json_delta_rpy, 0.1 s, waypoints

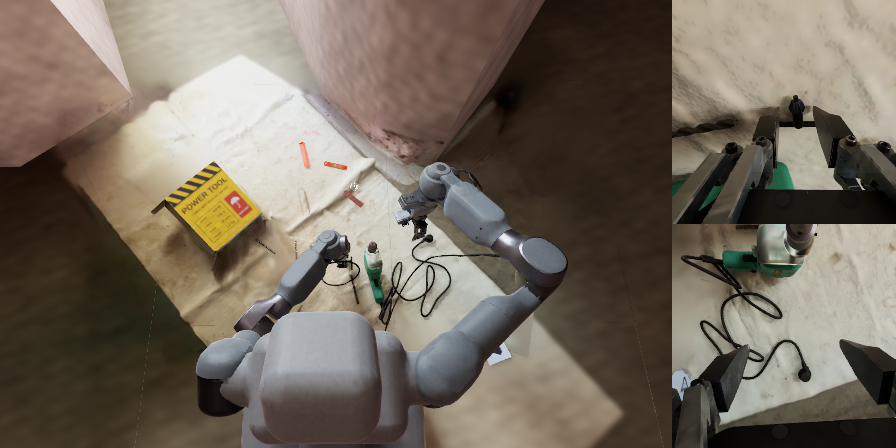R 438 -263 265, -21 12 -97, 93 33 -16, 79. L 382 -53 14, 0 -21 -98, 100 1 0, 29. Camera 73 -23 1539, 29 1 -96, -1 -100 -1

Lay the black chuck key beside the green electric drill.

{"right": {"position": {"x": -0.1, "y": 0.2, "z": 0.2}, "rotation": {"roll": 0.1, "pitch": 0.0, "yaw": -0.2}, "grip": 0.79}, "left": {"position": {"x": 0.3, "y": 2.8, "z": 7.3}, "rotation": {"roll": 0.1, "pitch": -0.2, "yaw": 0.6}, "grip": 0.30}}
